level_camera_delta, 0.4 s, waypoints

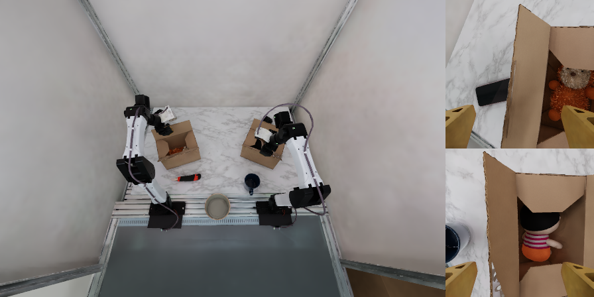R 232 729 435, -23 93 29, 42 -17 89, 75. L -298 729 565, 36 83 42, 44 25 -86, 75. Camera 984, 1 87 49, 100 -1 0

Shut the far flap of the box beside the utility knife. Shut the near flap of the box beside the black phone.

R485531494507480498499 L512540515499517492501
